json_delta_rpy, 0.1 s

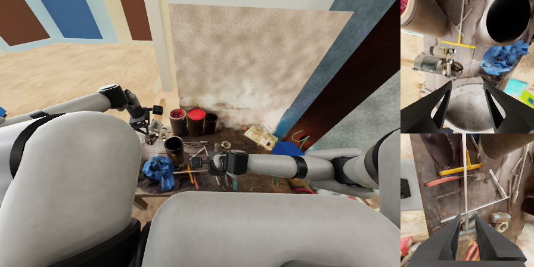R 345 -2 81, 27 20 -94, 96 6 28, 28. L 488 319 192, 4 -14 -99, -97 -22 -1, 63. Base. Camera 65 62 614, 69 -1 -73, 1 -100 3

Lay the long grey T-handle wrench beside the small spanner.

{"left": {"grip": 0.69}, "base": {"forward": 2.9, "left": -0.5, "turn_left": 0.0}}
